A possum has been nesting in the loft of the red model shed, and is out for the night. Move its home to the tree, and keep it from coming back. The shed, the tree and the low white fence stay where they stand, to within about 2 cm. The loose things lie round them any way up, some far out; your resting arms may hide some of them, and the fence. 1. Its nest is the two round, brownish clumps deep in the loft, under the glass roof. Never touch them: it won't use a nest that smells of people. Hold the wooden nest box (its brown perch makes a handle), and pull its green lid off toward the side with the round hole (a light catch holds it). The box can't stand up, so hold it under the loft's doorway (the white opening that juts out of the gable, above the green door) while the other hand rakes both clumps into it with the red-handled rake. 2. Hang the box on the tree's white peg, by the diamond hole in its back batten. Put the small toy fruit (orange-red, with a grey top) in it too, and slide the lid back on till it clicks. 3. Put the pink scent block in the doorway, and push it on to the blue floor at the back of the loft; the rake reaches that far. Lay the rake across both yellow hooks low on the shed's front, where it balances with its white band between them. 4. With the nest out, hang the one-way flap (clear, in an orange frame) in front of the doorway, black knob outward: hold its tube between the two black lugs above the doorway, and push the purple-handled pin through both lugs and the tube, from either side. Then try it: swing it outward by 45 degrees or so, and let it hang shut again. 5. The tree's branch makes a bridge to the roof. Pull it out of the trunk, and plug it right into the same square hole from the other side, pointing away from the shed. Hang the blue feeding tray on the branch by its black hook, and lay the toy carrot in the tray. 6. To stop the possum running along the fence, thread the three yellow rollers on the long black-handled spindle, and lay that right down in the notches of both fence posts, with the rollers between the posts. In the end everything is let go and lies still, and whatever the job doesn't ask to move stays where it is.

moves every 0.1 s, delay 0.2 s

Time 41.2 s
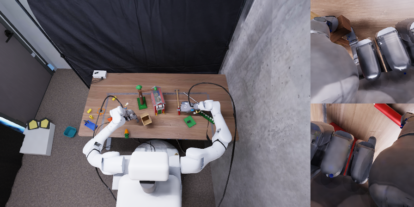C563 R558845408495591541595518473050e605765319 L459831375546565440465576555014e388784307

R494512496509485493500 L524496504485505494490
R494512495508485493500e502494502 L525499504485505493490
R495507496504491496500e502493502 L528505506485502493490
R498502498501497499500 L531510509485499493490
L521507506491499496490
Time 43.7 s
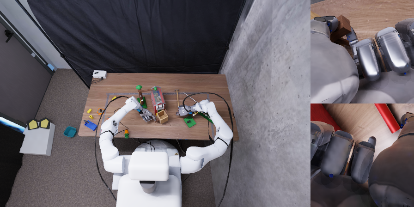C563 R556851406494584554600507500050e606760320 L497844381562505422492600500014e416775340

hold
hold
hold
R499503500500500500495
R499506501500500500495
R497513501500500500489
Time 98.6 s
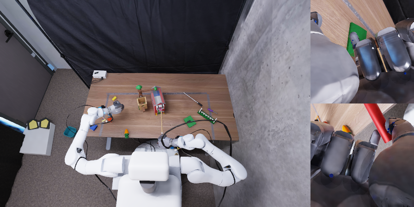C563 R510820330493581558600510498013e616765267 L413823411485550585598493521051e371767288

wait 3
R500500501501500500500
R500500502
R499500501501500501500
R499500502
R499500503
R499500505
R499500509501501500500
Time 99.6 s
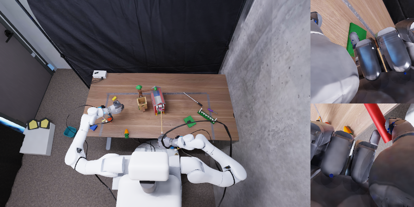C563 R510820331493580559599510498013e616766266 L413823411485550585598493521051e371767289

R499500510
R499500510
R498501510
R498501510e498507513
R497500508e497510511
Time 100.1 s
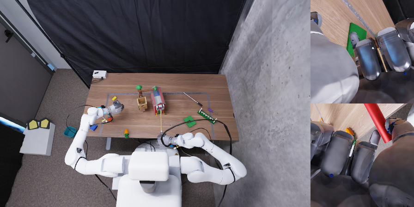C563 R509820334493580559599511497013e616765270 L413823411485550585598493521051e371767289

R496499508
R498500510501499500500
R501500511501498499500
R504500514500497499500
R505500516500497500500e497507513
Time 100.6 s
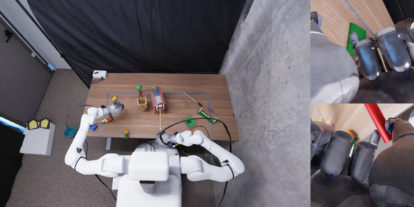C563 R507820338493580559599511498013e616767276 L413823411485550585598493521051e371767289

R507500520501497500500e495510512
R506499520501496500500
R507499522500496500500
R508500523500496500500
R508500525501496499500
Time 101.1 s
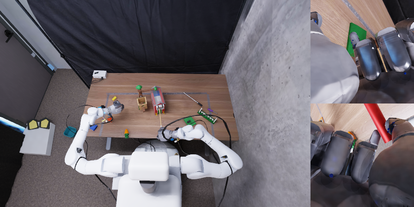C563 R510820345488580559599511505013e615769282 L413823411485550585598493521051e371767289

R507500523501496499500
R505499523500496500500
R504499523500497501500
R503499524501497500500
R502499523e498492520
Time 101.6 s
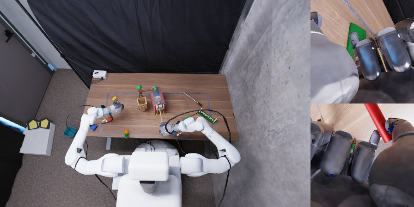C563 R513820356485580558599510513013e614768292 L413823411485550585598493521051e371767289

R501499523500498500500e499490521
R503500524500497500500
R501500522
R499498520
R498499517500499500500e498492515
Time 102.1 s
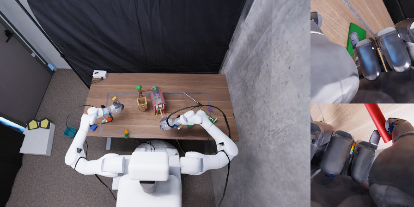C563 R514820366482580557598510517013e612767301 L413823411485550585598493521051e371767289

R498499515e499490514
R500500512
R500500510
R502499494
R505498479e514484483
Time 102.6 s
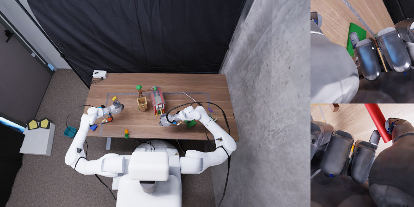C563 R514820373481580557598510518013e611765306 L413823411485550585598493521051e371767289

R506499468e518479473
R506501464500502499500
R503501473
R503502472500502499500
R503501468501503500500e510481469
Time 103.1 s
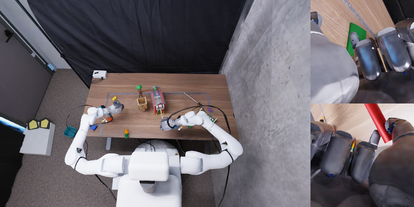C563 R515818362482580557598510517013e616758298 L413823411485550585598493521051e371767289

R503503466e508481469
R502503464499502500500
R502501465500503499500
R502502464499503499500e497536459
R501501475e494542469
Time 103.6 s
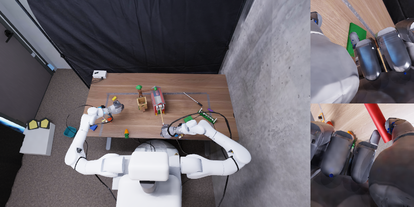C563 R515818348484580559599510513013e619750285 L413823411485550585598493521051e371767289

R500498485
R501498488501502500500
R501500485
R501500487e495512482
R501500490e496509485
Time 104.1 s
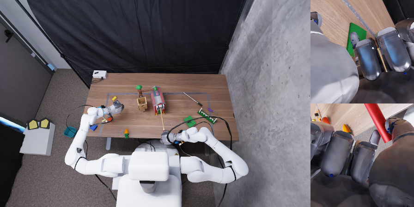C563 R516819337486580558599510510013e617762272 L413823411485550585598493521051e371767289

R501500492
R501500493501501500500
R501500492
R500500492e500496489
R501500494e502493493
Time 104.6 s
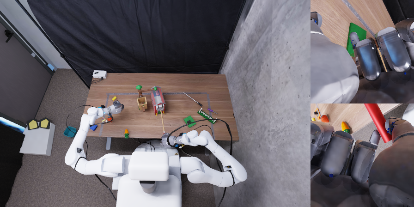C563 R516818332487580559599510509013e616765265 L413823411485550585598493521051e371767289

R501501497
hold
hold
hold
hold
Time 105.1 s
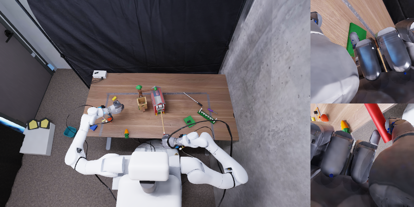C563 R516819330487580559599510508013e616764263 L413823411485550585598493521051e371767289

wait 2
R501498502499503500500
R502497504497506500500
R506495510495511500500
R508493515493514500500
R510492518492517500500
R511492518491518499500
R511492518491518499500
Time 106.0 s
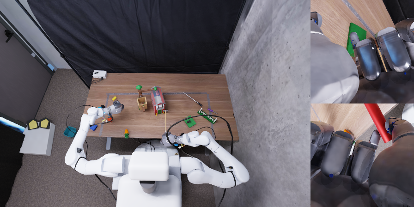C563 R517816333495585552599512491013e617761265 L413823411485550585598493521051e371767289

R511492518491517499500
R511492517491517500500e501498507
R510492517491517500500e500502507
R507492519493517500500
R506494520494517500500
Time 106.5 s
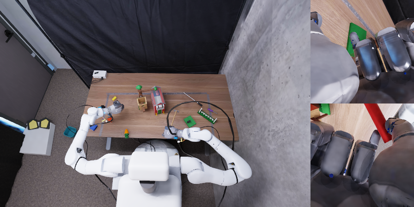C563 R522811341509593535591507459013e619756269 L413823411485550585598493521051e371767289

R503498519495517500500
R500501519496516500500e499504513
R495506519498516500500e498507516
R490507521500515501500
R487512521502514500500
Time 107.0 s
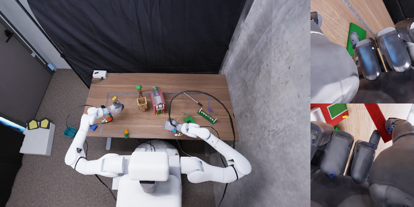C563 R525810352518596522573502432013e619755275 L413823411485550585598493521051e371767289

R486517522504514499500e494516532
R485521521505513499500e482564522
R474522520505513502500e469585517
R474517512503509502500
R475520508503506501500
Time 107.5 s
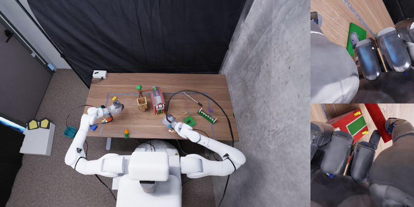C563 R521817366526593525553508415013e616764285 L413823411485550585598493521051e371767289

R479522517507508500500
R478526515505508500500
R478528513505508499500
R478526516507508499500
R476529515506508499500
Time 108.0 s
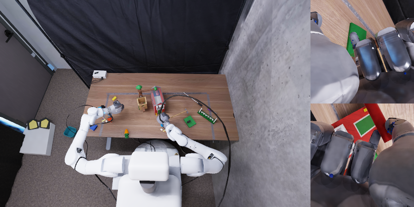C563 R512826375530590532539519410013e600790288 L413823411485550585598493521051e371767289

R483520507503505500500
R484520508503505500500
R483520517507507499500
R479526516506507498500
R485520509504505499500
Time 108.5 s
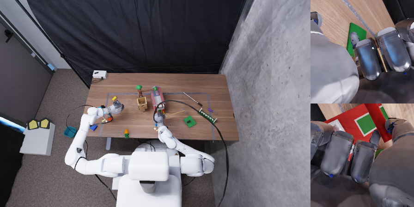C563 R504835384537585539527530409013e583802287 L413823411485550585598493521051e371767289

R487515508504504499500
R489513510504505499500
R488514508503504500500
R491511508503503500500
R493508506502502499500
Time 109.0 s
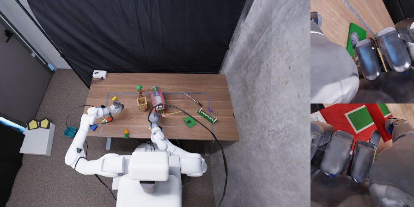C563 R498843390543580542518538409013e569808287 L413823411485550585598493521051e371767289

R493506505502502499500
R494504505
R494504505502502500500
R495504505
R494504504502501500500
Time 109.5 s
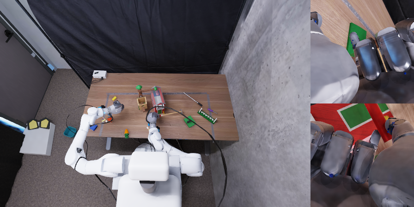C563 R495847393545578543515541410013e563810287 L413823411485550585598493521051e371767289

R496502503
R497500501
R498499501
R498498501
R498498501
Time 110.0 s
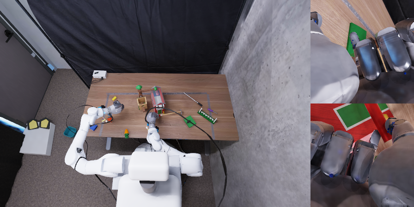C563 R494848394546577544514543411013e560810287 L413823411485550585598493521051e371767289

R498498501
R498499500
R499499500
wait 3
R500501502
R499501503
R497501507
R496501511
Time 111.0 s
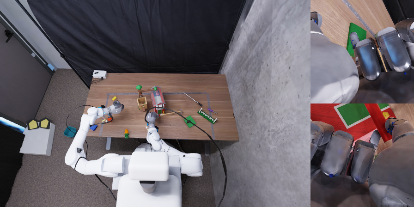C563 R494848395546577544514543411013e559810288 L413823411485550585598493521051e371767289

R497502512500501499500
R498503510
R498503507
R499504505
R499505504
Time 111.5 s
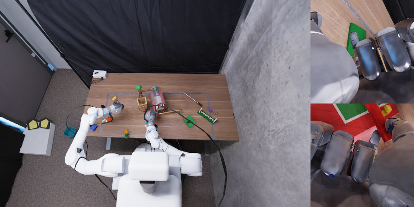C563 R492849399547577544513543411013e556810291 L413823411485550585598493521051e371767289

R500504503
R500505502
R500506502
R500505501
R501502501
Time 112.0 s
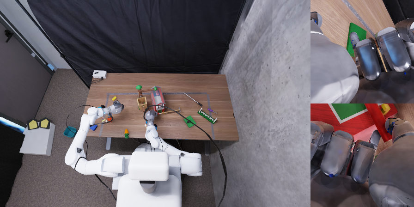C563 R491851400547577544514543411013e555810291 L413823411485550585598493521051e371767288

hold
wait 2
L497503497501499500500
L493507493
R500501500500500500514 L487516483501497501509
R500501500500500500508 L482522477501495502509
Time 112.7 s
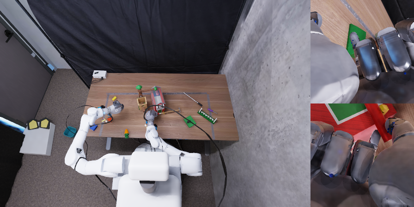C563 R492852400547577544513543411013e555810292 L412823411485549586597493521051e371767287

L484522477500496502505
R500500499500500500515 L484523476500496501507
R500500500500500500516 L482523476502495501506
R500500500500500500507 L481525474501495501500
R500497497 L482526473500495501507
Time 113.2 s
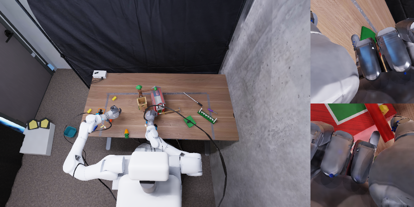C563 R492852401547577544513543411028e555810291 L404830403478546586596494528063e371768276

R500495495 L480524474501494502507
R500494494 L481524475501494501500
R501491490500499499507 L482524474501495501506
R503486487499499499507 L480524474501495501506
R503484486 L480524474501495501500
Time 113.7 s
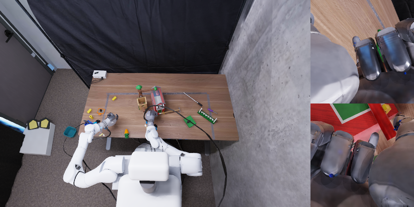C563 R492850399547576544513543411033e556810291 L394841392469542585593496536071e373771263

R514485487498499496500 L488516484500496501500
R526489487497497493500 L495507493
R523493491498498494500
R525495495497498494500
R531498494496496492500
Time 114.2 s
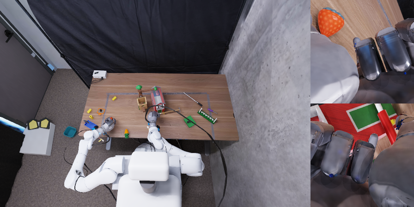C563 R499844393551575543518539410037e565809289 L388848385463540584591497541075e376773256

R539497496496496491500
R525496498498498494500e518494494
R525495499498498494500e516494493
R531498495496497493500
R540498495496497491500
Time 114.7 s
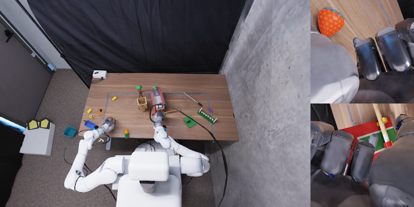C563 R512843391557571541527531409037e578805289 L388848385463540584591497541075e376773256

R526497497498498493500
R526497497497498493500
R531498495496496492500
R540496497496496490500e527482495
R526496499498498494500e515489494
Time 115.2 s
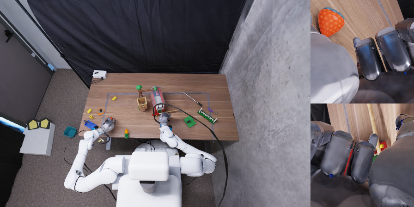C563 R527843388564566539536520409037e589799287 L388848385463540584591497541075e376773256

R525497497498498494500
R531499495496497492500
R538498496496496490500
R526497498498497494500
R525500496499498495500
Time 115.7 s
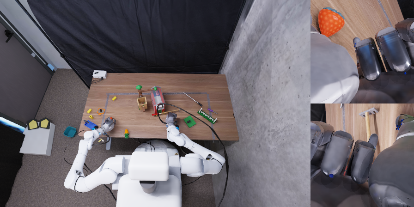C563 R542842386570560539542509410037e600790286 L388848385463540584591497541075e376773256

R530503493499497494500
R535505492499497493500
R524503494500498496500
R518506494501498498500
R516508493502498499500
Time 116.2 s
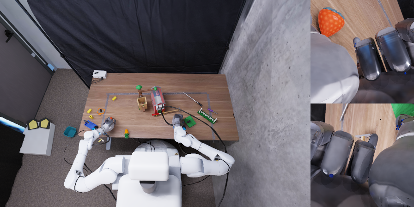C563 R557843384574553541547502412037e609779283 L388848385463540584591497541075e376773256

R518509492502499499500e506490485
R515509493e504494486
R512507494501500499500
R510505496
R508505496501499500500
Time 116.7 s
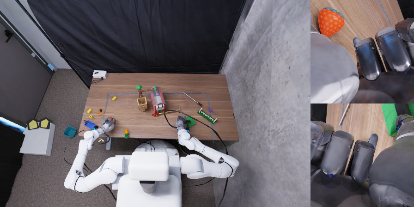C563 R564845381573551545549505413037e613773278 L388848385463540584591497541075e376773256

R508504497
R509504496501499499500
R508504497e500500490
R506504497e498503490
R503503498
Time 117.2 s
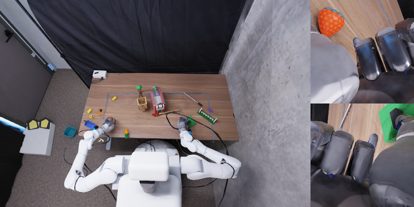C563 R567847380573550547551507414037e614771276 L388848385463540584591497541075e376773256

hold
hold
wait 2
L500501499503501500500
L500501498506501501500
L500506494509502502500
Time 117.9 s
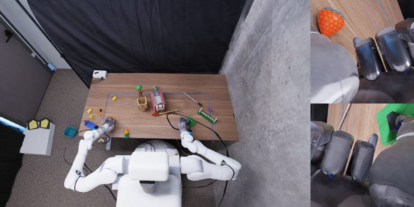C563 R568848379573549547551507414037e614771273 L388848385463539584591497541075e376773255

L501508492513503502500
L501508492509502501500
L500508492509501501500
L500504495514503503500
L500508493511502502500
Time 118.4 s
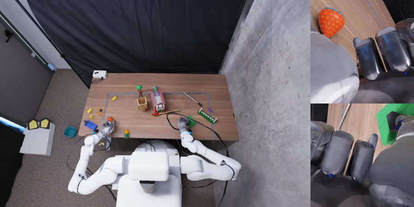C563 R568848379573549547551507414037e614771273 L388849383466522591593493536075e380778251

L500506497504500500500
hold
hold
hold
hold
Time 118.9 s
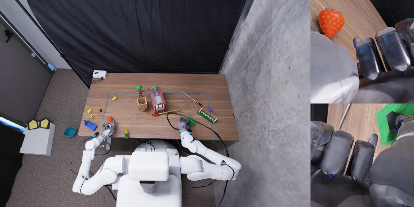C563 R568848379573549547551507414037e614771273 L388850381467511594594492534075e384783251

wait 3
L500502502501500500491
L500503505502499501491
L500506510503498502500
L500507513504498502500
L500506511504498501500
L499505510503498501500
L499505509
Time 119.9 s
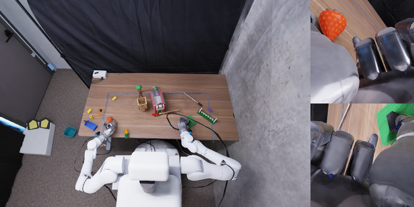C563 R568848379573549547551507414037e614771273 L388853385465506594593492535069e386786253

L499504509502499501500
L499502508
L500503507
L500503507
L500503506
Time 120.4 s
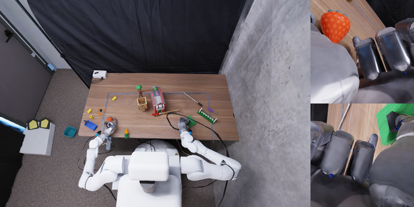C563 R568848379573549547551507414037e614771273 L388855389464503593593493537069e389790257

L500502504e497499505
Le496497503
L500500500500500501460
L499499500500500501460
L500499500500500501461
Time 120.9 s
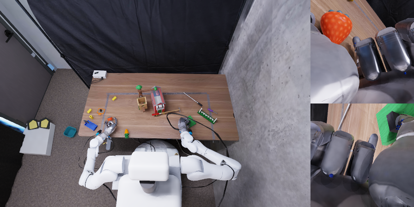C563 R568848379573549547551507414037e614771273 L388857391463503593593492537055e388790260

L500500499500500500468
L500500499500500500468
L499500500500500500468
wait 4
L500494500
L500488500
L503475501
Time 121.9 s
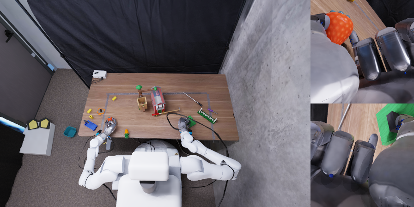C563 R568848379573549547551507414037e614771273 L388856391463503593593493537035e388790259

L506466502499499499490
L519459506497497497490
L529459508495495496490
L538456509495495495490
L539456510494495494490e486481499
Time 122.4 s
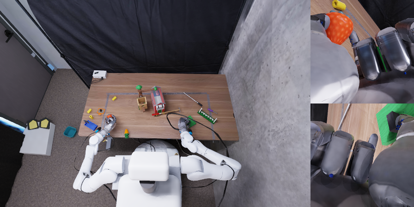C563 R568848379573549547551507414037e614771273 L391842393459507591591491542035e383783254

L539455511495495494490e487484507
L539454512495495496490
L539455512494495495490
L540451515496495495490
L540454517497494495490
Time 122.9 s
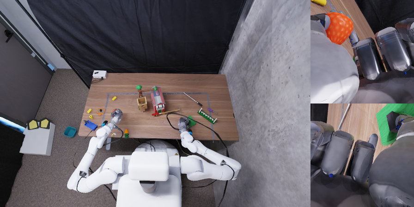C563 R568848379573549547551507414037e614771273 L409823397450524583583487554034e378777256

L543459518496494494490
L541468518496495494490
L538473519497495495490
L533480516497496495490
L535484516497496495490e515512545
